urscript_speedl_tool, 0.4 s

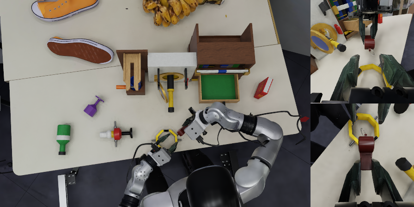R 120 1041 117, -52 83 -22, -67 -24 71, 16. L 66 1032 68, 69 20 70, 66 24 -72, 39. Camera 1106, 0 98 20, 100 0 0

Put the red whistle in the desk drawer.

speedl(in_tool([-0.037, -0.001, -0.101, -0.02, -0.24, 0.29]), a=5) # right
rq_move(252) # right
speedl(in_tool([0.000, 0.001, 0.000, 0.00, 0.00, 0.00]), a=5) # left
rq_move(133) # left
